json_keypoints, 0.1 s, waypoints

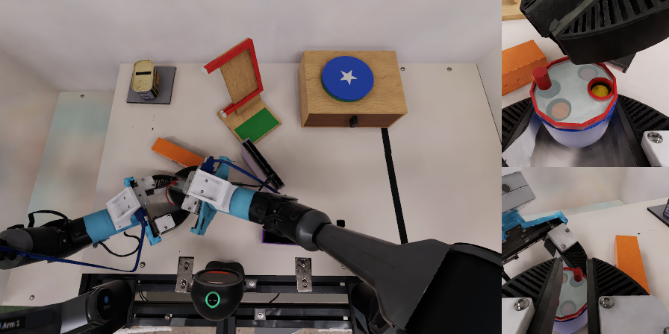R 246 138 90, 29 89 -35, 95 -31 0, 21. L 230 155 19, 44 -75 -50, -86 -51 0, 64. Camera 142 -26 585, 28 1 -96, 0 -100 -1
{"right": {"points": [211.6, 31.6, 132.3, 226.7, 144.7, 89.8, 265.5, 132.2, 89.9]}, "left": {"points": [178.0, 244.6, 78.8, 194.4, 133.6, 19.2, 266.6, 175.8, 19.1]}}

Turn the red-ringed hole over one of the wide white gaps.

{"right": {"points": [216.3, 38.0, 133.6, 230.9, 151.9, 93.4, 269.4, 139.8, 93.4]}, "left": {"points": [177.0, 245.9, 76.3, 196.4, 139.2, 13.5, 258.7, 175.3, 12.7]}}
